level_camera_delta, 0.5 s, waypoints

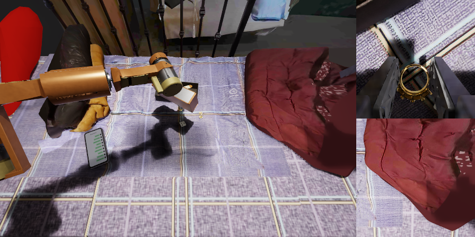R 461 259 258, 0 96 28, 100 -1 2, 84. L 15 518 321, 22 96 16, 82 -9 -57, 18. Camera 586, 0 89 45, 100 0 0

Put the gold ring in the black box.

R502499501 L440445562513461485499
